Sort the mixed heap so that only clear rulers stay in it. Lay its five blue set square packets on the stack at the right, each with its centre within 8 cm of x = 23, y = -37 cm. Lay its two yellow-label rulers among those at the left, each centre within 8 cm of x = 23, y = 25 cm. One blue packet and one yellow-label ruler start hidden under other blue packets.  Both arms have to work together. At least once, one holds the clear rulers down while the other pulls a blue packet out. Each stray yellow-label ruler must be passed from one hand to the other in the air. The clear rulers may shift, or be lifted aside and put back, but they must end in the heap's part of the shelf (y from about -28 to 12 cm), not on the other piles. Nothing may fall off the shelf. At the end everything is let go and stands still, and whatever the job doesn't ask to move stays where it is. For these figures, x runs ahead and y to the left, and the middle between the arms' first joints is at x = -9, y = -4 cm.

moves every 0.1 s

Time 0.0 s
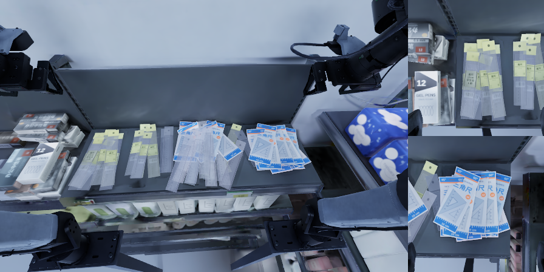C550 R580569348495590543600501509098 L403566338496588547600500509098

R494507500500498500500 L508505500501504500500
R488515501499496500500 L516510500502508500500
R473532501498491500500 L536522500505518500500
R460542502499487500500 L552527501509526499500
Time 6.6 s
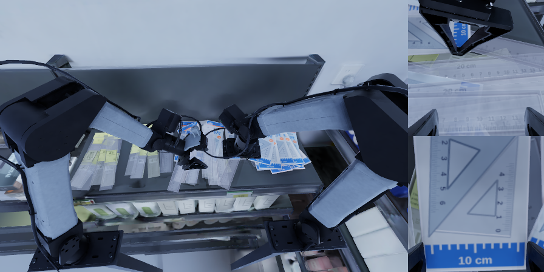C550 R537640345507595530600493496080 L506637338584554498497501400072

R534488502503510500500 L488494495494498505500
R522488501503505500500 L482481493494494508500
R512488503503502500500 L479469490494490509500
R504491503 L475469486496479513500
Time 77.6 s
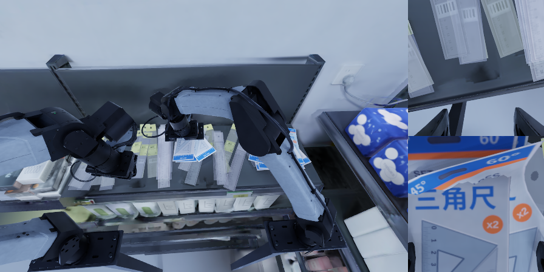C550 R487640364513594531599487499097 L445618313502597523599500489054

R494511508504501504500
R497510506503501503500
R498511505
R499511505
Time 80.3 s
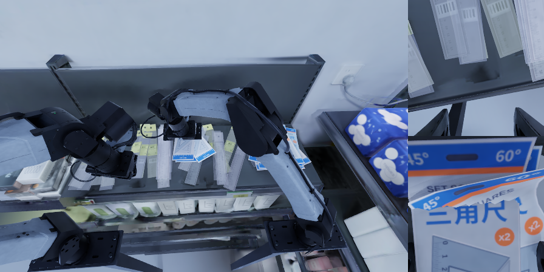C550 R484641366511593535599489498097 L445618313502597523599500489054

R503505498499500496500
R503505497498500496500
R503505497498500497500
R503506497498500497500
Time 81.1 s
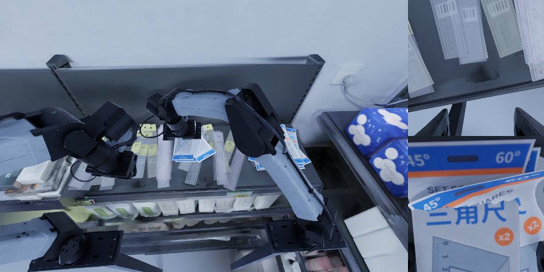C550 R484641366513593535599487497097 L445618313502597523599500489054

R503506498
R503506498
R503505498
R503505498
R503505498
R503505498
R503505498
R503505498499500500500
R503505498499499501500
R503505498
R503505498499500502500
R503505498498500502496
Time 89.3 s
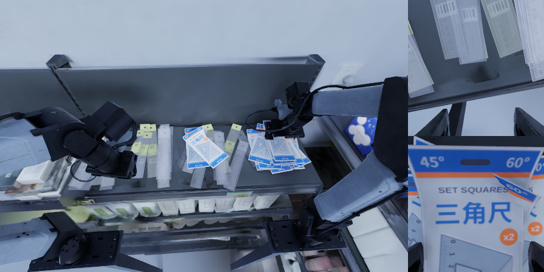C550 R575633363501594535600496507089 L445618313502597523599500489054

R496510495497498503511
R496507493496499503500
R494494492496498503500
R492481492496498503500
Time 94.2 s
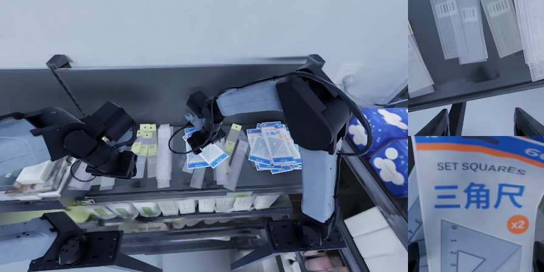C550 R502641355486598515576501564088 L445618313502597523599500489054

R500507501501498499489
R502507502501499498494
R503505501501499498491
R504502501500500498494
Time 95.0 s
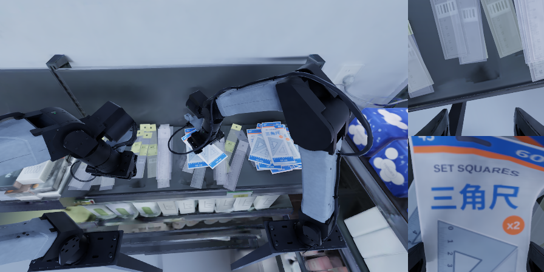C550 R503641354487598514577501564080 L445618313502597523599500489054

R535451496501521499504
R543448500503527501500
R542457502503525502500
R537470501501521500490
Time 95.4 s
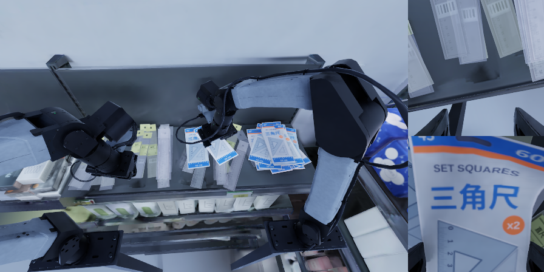C550 R514631354491598518588499547080 L445618313502597523599500489054

R522481499500514500490
R513484498501509500504
R507483498502505501500
R505482499502504502500
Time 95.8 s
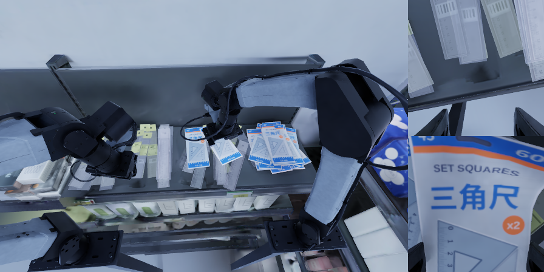C550 R517631354494598517591498541080 L445618313502597523599500489054

R504481500502503502490
R503481500502503502490
R502483500502502502504
R501488501502502502500
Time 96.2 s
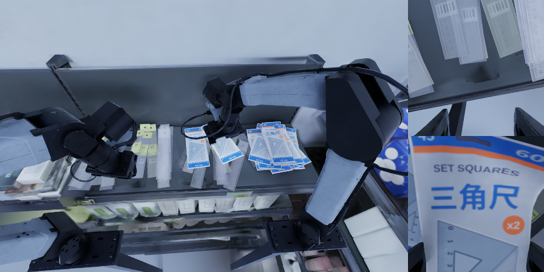C550 R518627353493598518592499539080 L445618313502597523599500489054

R500494502
R500498502501501500490
R500500502
R500500502500500500504
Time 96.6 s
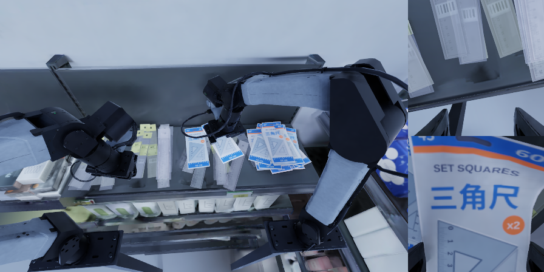C550 R518626353493598518592499538080 L445618313502597523599500489054

R499499502
R499500502
R498499502500500501490
R498500501
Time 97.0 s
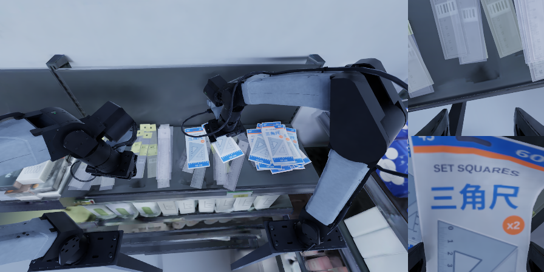C550 R518626353493598519592499538080 L445618313502597523599500489054

R499501501500499500504
hold
hold
R499501500500500500490
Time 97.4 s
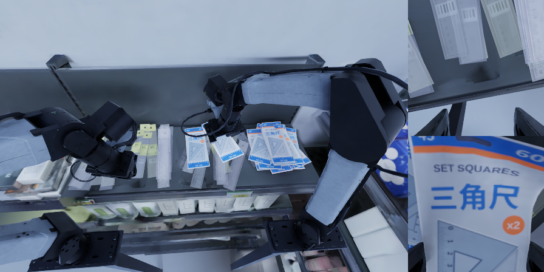C550 R518626353493598519592499538080 L445618313502597523599500489054

hold
R499502500500500500504
R509502500500501500500
R518502500500502500500
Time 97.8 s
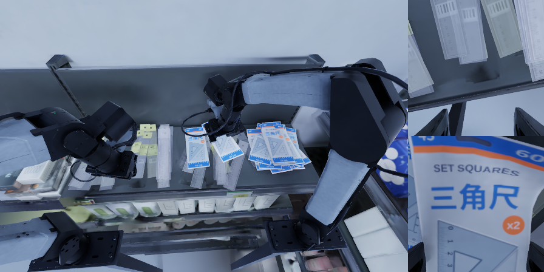C550 R519626354493598519593499537080 L445618313502597523599500489054

R542502501500506500490
R562501498500508500490
R576497498500510500504
R579496499501509501500
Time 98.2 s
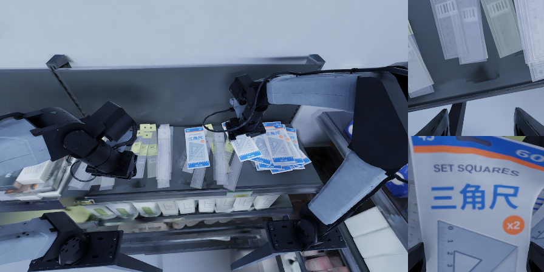C550 R540626355497598519597498524080 L445618313502597523599500489054

R578499499501508501500
R577502497500507501490
R569510497500505501490
R561516497500503501504
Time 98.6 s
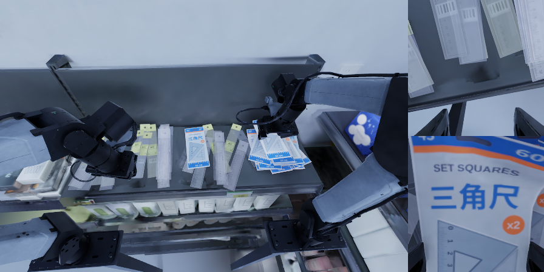C550 R567627356500598520600498508080 L445618313502597523599500489054

R540523496500500501500
R522527497
R506524499501496501490
R498522498500496502490
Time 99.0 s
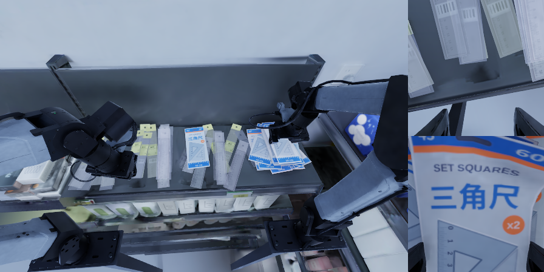C550 R577632356501598521600498506080 L445618313502597523599500489054

R496515498500497502516
R496510497499497502516
R497509496498498501511
R497509494497498501500
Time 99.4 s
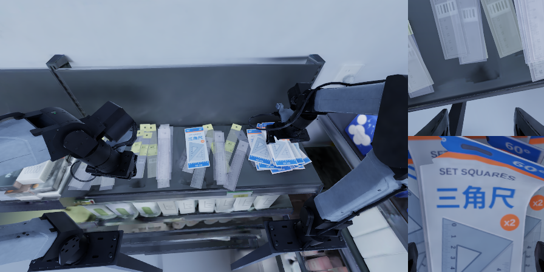C550 R576634357500598522600498507095 L445618313502597523599500489054

R497509494497498501500
R497508494498498501500
R497505494
R498500494
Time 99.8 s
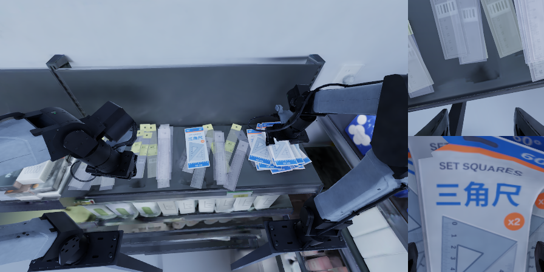C550 R576635356499598521600499508095 L445618313502597523599500489054

R497486497
R496473497
R481466498
R467462499
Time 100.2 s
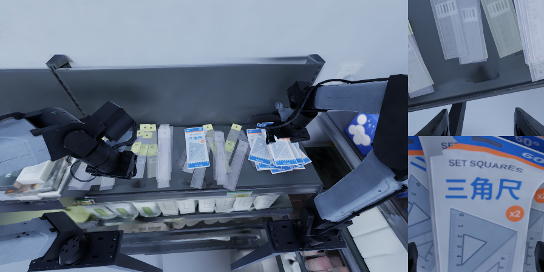C550 R573630356499598520599499510095 L445618313502597523599500489054

R443472495
R431484491500502499500
R425491491500504499500
R425494494500507499500
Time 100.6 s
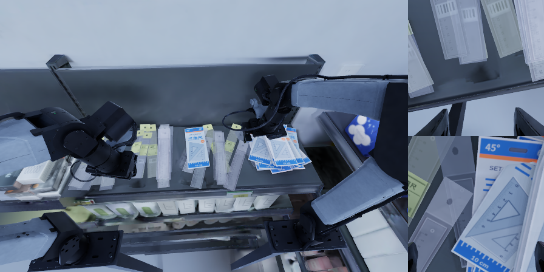C550 R552626353496598520598500518095 L445618313502597523599500489054

R427498497500509498500
R427501497501510498500
R426502497502509498500
R426502497502509498500
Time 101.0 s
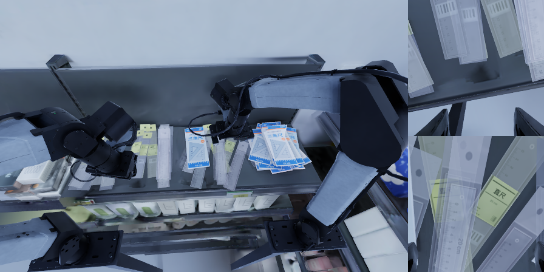C550 R521628351497598519598500520095 L445618313502597523599500489054

R429502498502509498500
R432502498502508497500
R450501498502508497500
R467500498502507497500
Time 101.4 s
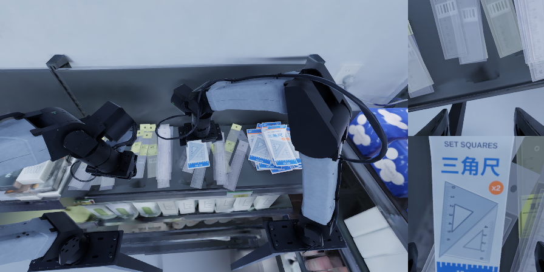C550 R497630350496598520598500519095 L445618313502597523599500489054

R489498499501507497500
R500497501501506496500
R505497503502505496500
R505497503502504497500
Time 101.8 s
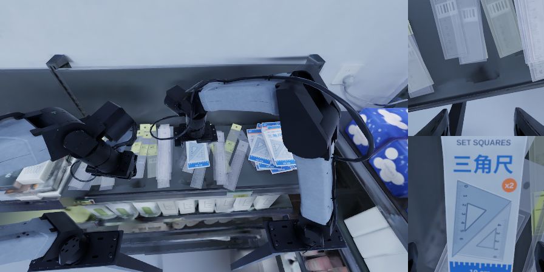C550 R495630349497598519599500516095 L445618313502597523599500489054

R505498503502504497500
R504498503502503497500
R503498503502503498500
R501498502
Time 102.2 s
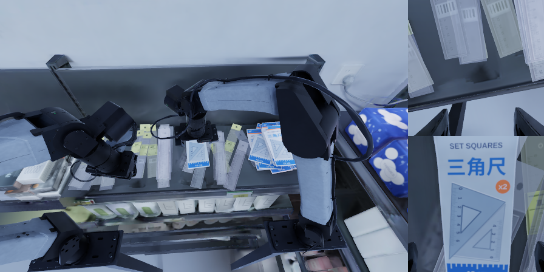C550 R496630350500598521599498513095 L445618313502597523599500489054

hold
hold
hold
hold
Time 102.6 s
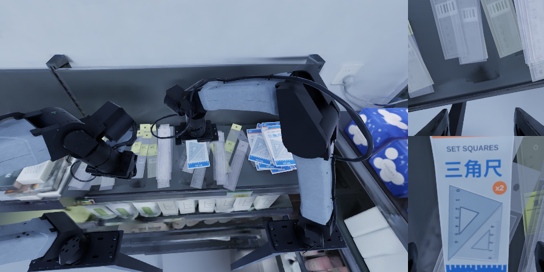C550 R496629350501598521599497512095 L445618313502597523599500489054

hold
R499504502
R499507504500499499500
R499518508500499498500
R499527512500499497500
R500531511
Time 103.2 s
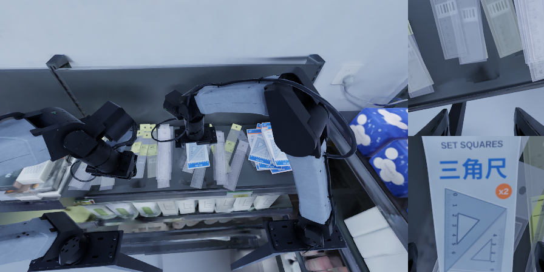C550 R496636351504598520599494512095 L445618313502597523599500489054

R499530510
R500522508
R502518506
R504515504
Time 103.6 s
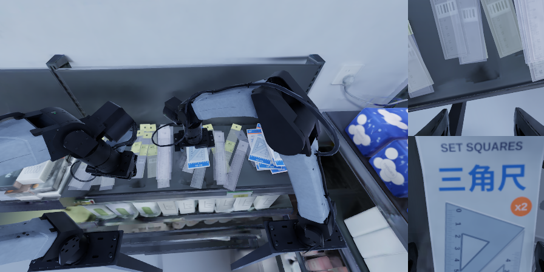C550 R494641353503598521599494512095 L445618313502597523599500489054

R505513503
R506510502
R507510501
R506510501500498498494
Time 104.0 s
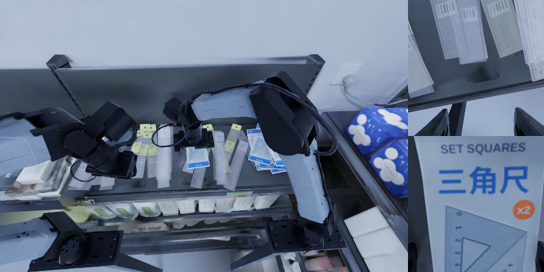C550 R494642353503598521599494512094 L445618313502597523599500489054

R506510501500498498494
R506510501500498499490
R506510500499498499493
R506510499499499499490
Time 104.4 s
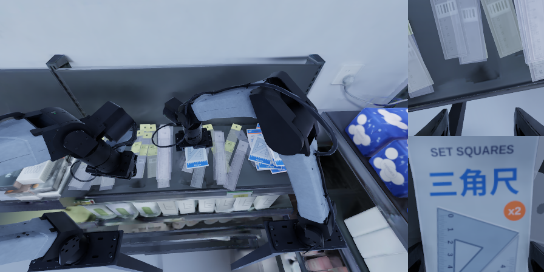C550 R494642354503597523599494513082 L445618313502597523599500489054

R507510498498499499493
R506504497498499499493
R506498496498500499493
R509485494497500499493
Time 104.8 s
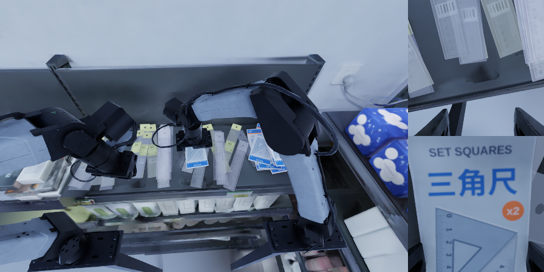C550 R494642354503597523599494513081 L445618313502597523599500489054

R513471493
R527461493498501501490
R538450495498502503490
R549451499500502506504
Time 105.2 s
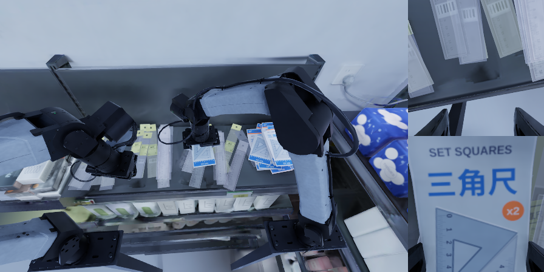C550 R503636353505598521599493511080 L445618313502597523599500489054

R553458503500501507500
R544472501500499505490
R530480500500498505490
R511485499500497505504
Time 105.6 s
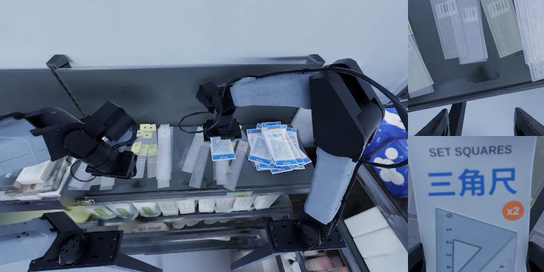C550 R519630354504598519600494507080 L445618313502597523599500489054

R500486498501496505500
R495485499502497505490
R495485499502498505490
R496485499502498504504
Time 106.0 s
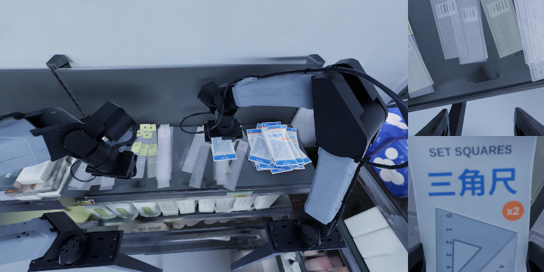C550 R519630354503598519599495509080 L445618313502597523599500489054

R497485499502499504500
R497486499502499504490
R498491499
R499497498500500501504
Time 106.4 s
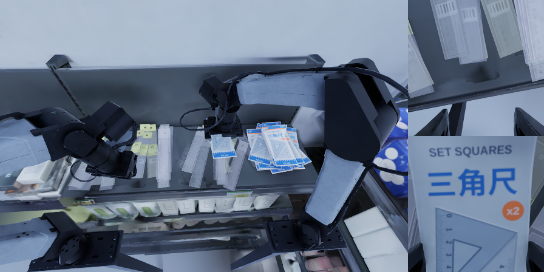C550 R518626354499598521600499510080 L445618313502597523599500489054

R501502498
R501503499499500499490
R501502499
R500501500499500499504
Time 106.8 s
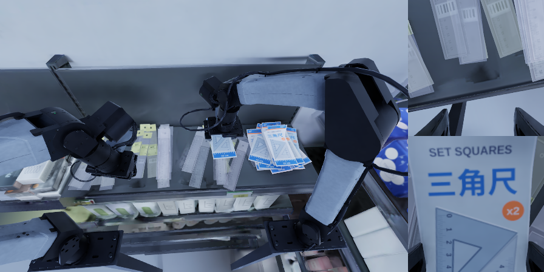C550 R518626353499598521600499510080 L445618313502597523599500489054

hold
R500501501500500500490
hold
R499501502500500500504
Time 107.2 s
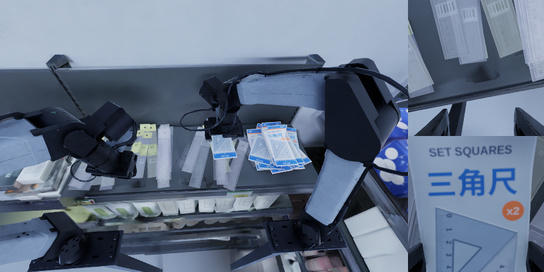C550 R518626353499598520600499510080 L445618313502597523599500489054

R508501501
R517501501500500500490
R541501501
R560498501501501501504
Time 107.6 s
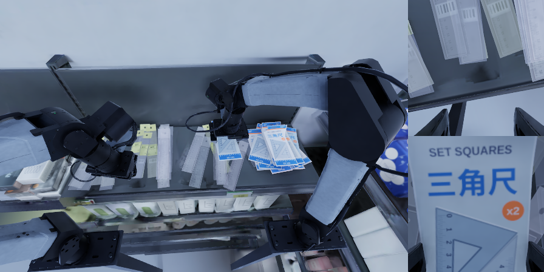C550 R526628353501598518600497509080 L445618313502597523599500489054

R573493502
R575492503504499502490
R574495503503496501490
R574499502502495501504
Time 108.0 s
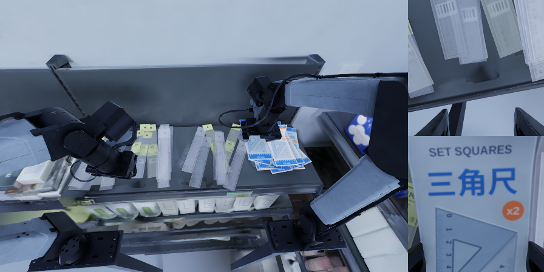C550 R553627353501598518600498502080 L445618313502597523599500489054

R566506501502494501500
R558513500502493501490
R535518501503492501490
R517520503503492501504
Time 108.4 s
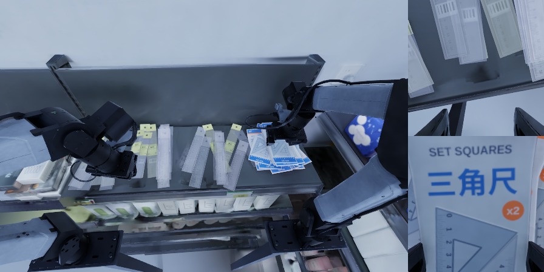C550 R573631352502598517600498502080 L445618313502597523599500489054

R502516505504493501500
R499513505503495502490
R498509504502497502515
R499506503501498501516
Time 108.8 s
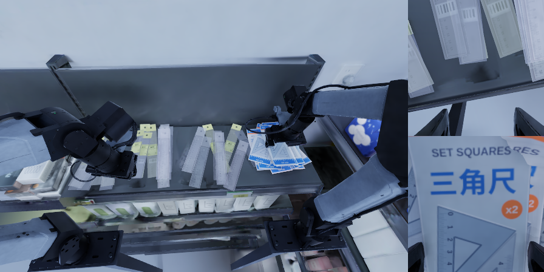C550 R573634353500598520600498507089 L445618313502597523599500489054

R499502501500499501512
R499498500
R497487499
R495475499499501501500
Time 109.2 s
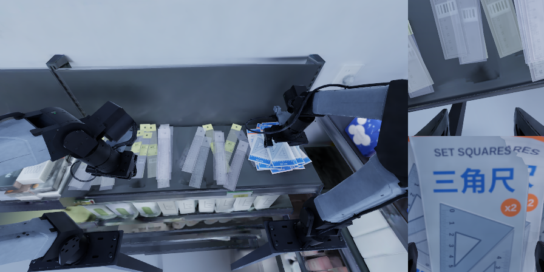C550 R573633353500598519600498508095 L445618313502597523599500489054

R480471496500507502491
R466473490501512502491
R445488480500521502481
R435501475499528503485
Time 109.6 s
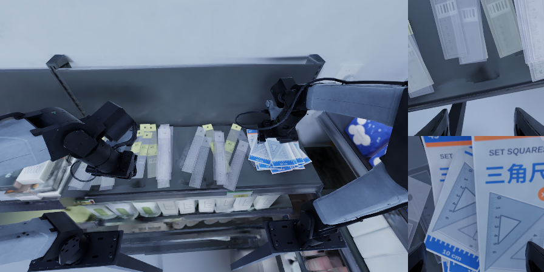C550 R560626350499598520600500502076 L445618313502597523599500489054

R434509475499534502480
R439513475499538502487
R457514481499536501488
R471510489500531500494
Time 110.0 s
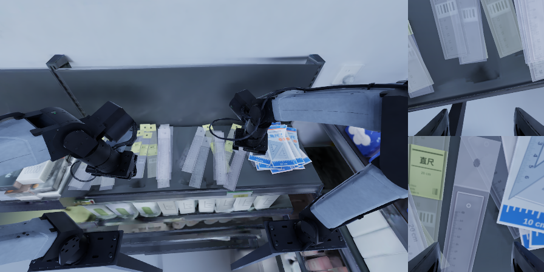C550 R538630341502599517598502479056 L445618313502597523599500489055

R487502500502523500500
R496499505503516500500
R501499504502510499500
R502499503502506498500
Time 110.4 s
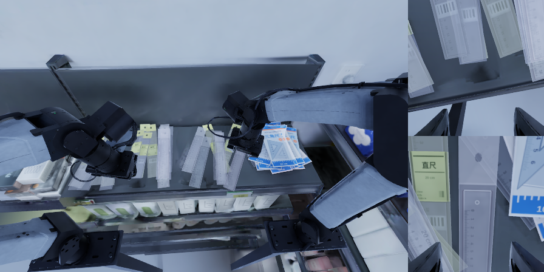C550 R536630341503598518594503466055 L445618313502597523599500489055

R502500503502504498500
R501500503501503498500
R501500503
hold
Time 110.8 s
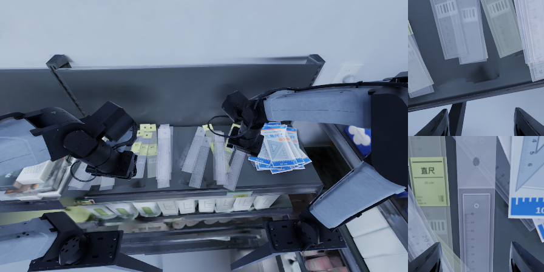C550 R536630342505598519593503463055 L445618313502597523599500489055

hold
hold
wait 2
R499503497
R498506495
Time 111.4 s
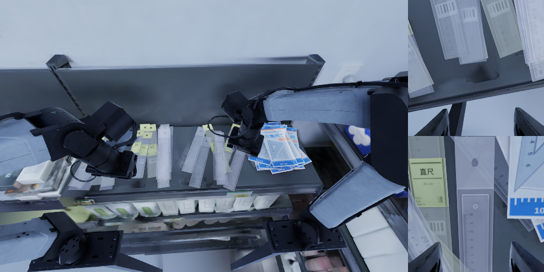C550 R536630342505598519593502463055 L445618313502597523599500489055

R497517492
R497527490
R500534490
R500534494
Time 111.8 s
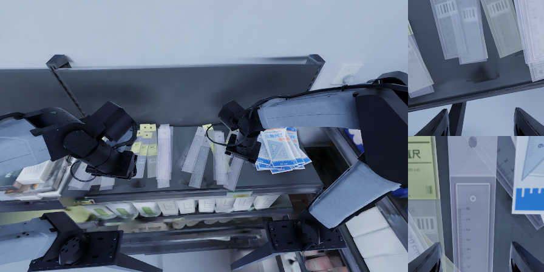C550 R536637338507598517593500463055 L445618313502597523599500489055

R499526499
R499519501502501502500
R499513501502501502500
R500510500
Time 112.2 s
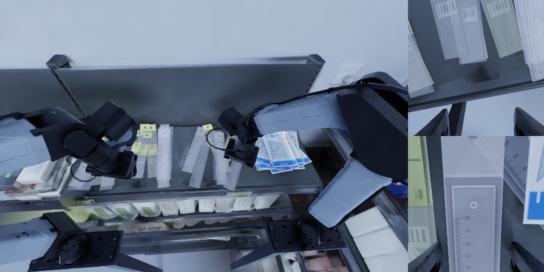C550 R535642339506598518593502463055 L445618313502597523599500489055

R501508499501501500495
R502507497500500500495
R503507497500500499490
R504507496499500499493
